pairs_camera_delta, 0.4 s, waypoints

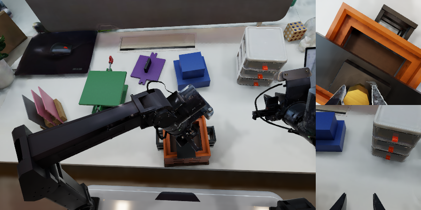R 313 -22 557, -4 -44 90, 99 -16 -3, 29. L 80 77 628, 35 28 90, 55 72 -43, 23. Camera 742, -11 -48 -87

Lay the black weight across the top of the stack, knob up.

R: position x=+0 y=+0 z=+0 rotation rx=-0.1 ry=+0.1 rz=-0.1 grip=+1 | L: position x=+6 y=+3 z=+8 rotation rx=+0.6 ry=+1.5 rz=-0.9 grip=-23
